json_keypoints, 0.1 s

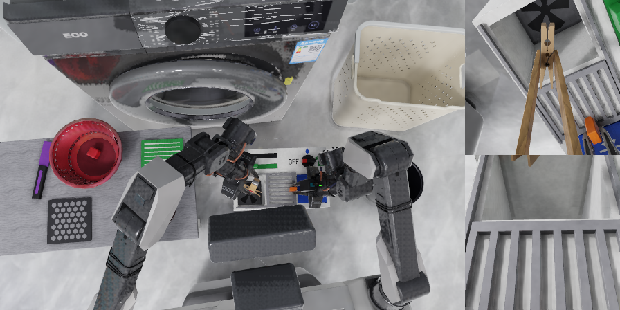R 253 -181 307, 7 57 -82, 99 -11 0, 11. L 270 -40 475, -30 -44 -85, 82 -57 0, 32. Camera 196 25 1400, 17 -2 -99, -14 -99 0
{"right": {"points": [245.2, -249.2, 405.4, 237.6, -178.8, 307.3, 268.5, -182.3, 307.3]}, "left": {"points": [306.1, 13.3, 576.7, 291.2, -54.5, 475.3, 248.2, -24.5, 475.1]}}

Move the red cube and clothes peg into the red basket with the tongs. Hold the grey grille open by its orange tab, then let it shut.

{"right": {"points": [245.7, -239.7, 405.5, 243.0, -169.9, 307.3, 264.6, -172.4, 307.3]}, "left": {"points": [305.2, 14.0, 588.1, 282.1, -48.1, 486.8, 256.2, -29.7, 486.4]}}
